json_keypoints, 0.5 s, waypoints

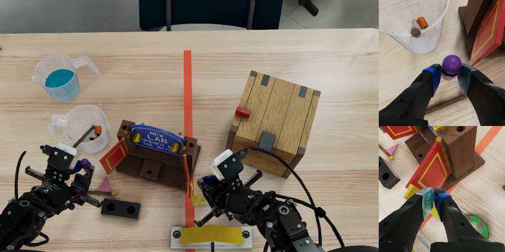R 238 -24 98, 52 61 -59, 64 -74 -21, 0. L 280 215 70, 70 -32 -63, -42 -91 0, 19. Camera 1 2 865, 43 0 -90, 0 -100 0
{"right": {"points": [175.4, -97.6, 169.0, 232.0, -16.5, 100.2, 244.7, -31.4, 96.1]}, "left": {"points": [195.6, 253.0, 145.8, 272.0, 196.9, 69.6, 288.0, 232.1, 69.7]}}

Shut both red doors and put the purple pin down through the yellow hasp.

{"right": {"points": [175.4, -97.7, 169.1, 232.0, -16.7, 100.2, 244.7, -31.6, 96.1]}, "left": {"points": [214.9, 246.9, 138.0, 295.5, 198.7, 62.7, 303.9, 216.8, 62.7]}}
